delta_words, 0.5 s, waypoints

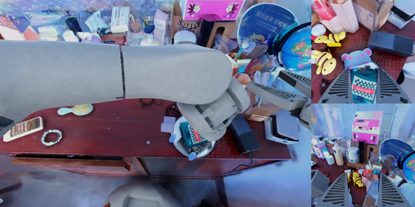R 288 334 246, -31 47 83, 94 0 35, 89. L 174 520 194, 27 93 24, 54 6 -84, 76. Base. Camera 567, -1 88 48, 100 1 0

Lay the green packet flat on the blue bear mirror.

R right 0 close 1 L right 3 down 16 near 3 tipnear 1 open 16
